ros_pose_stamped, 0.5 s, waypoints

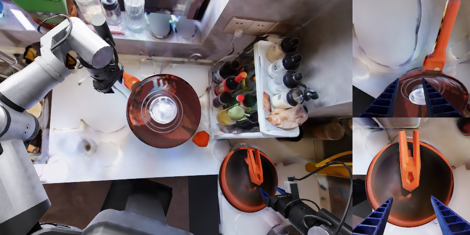R 259 -480 160, 35 14 -93, 39 -92 1, 73. L 445 278 176, -4 -11 -99, 96 -26 -1, 46. Camera 272 107 910, 19 -13 -97, 32 -93 18
right_pose: {position: {x: 0.2593, y: -0.4799, z: 0.1595}, orientation: {x: -0.962, y: -0.194, z: -0.187, w: 0.034}}
right_gripper: {position: 0.0730}
left_pose: {position: {x: 0.4448, y: 0.2776, z: 0.1762}, orientation: {x: 0.793, y: 0.606, z: -0.047, w: 0.032}}
left_gripper: {position: 0.0458}

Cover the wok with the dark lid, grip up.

right_pose: {position: {x: 0.2783, y: -0.4717, z: 0.0848}, orientation: {x: -0.962, y: -0.194, z: -0.186, w: 0.036}}
right_gripper: {position: 0.0743}
left_pose: {position: {x: 0.4448, y: 0.2777, z: 0.1762}, orientation: {x: 0.793, y: 0.606, z: -0.047, w: 0.032}}
left_gripper: {position: 0.0452}
